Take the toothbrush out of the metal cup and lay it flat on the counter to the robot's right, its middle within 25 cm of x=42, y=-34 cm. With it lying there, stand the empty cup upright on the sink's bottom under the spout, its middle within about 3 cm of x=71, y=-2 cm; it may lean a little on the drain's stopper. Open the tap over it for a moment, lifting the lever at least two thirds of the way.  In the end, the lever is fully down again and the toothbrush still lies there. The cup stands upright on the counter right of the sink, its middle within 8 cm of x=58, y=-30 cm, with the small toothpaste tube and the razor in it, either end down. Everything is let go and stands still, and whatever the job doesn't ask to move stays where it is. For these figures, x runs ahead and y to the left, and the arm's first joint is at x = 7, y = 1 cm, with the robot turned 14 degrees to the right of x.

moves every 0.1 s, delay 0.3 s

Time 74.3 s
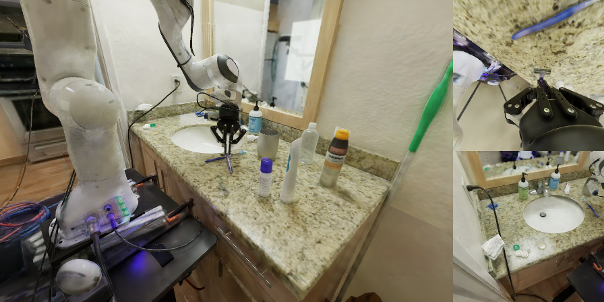C526 R501576401495576435599513508011e433449386

R493494504500500503490
R494494504
R494494504
R494494503
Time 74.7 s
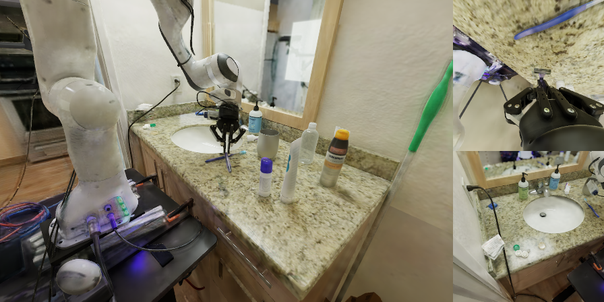C526 R501576402495576435599513508011e433449386

R494494503
R494494503
R494494503
R494494503
R495494504
R497496503
R498498502
R499499500
hold
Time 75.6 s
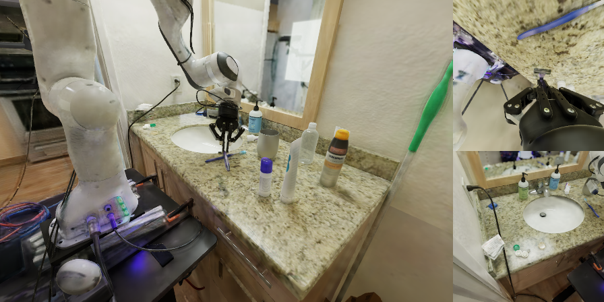C526 R499575403493576435599515508011e433449386

hold
R501497501502500501490
R503495503504499501490
R508487506509498503490
R513481508513496504490
R519473511519495506490
